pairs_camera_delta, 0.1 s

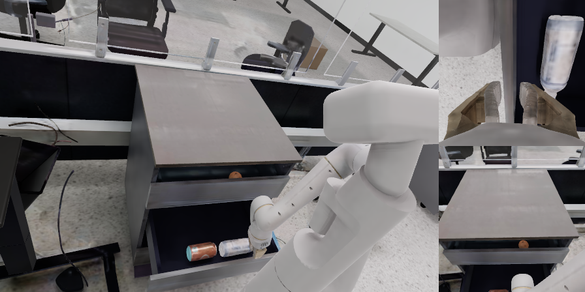R 146 434 1181, -7 75 65, -31 -64 70, 23. Camera 700, 29 -71 -64

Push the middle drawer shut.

position x=+3 y=+10 z=-10 rotation rx=-1.5 ry=+0.0 rz=+0.0 grip=-2
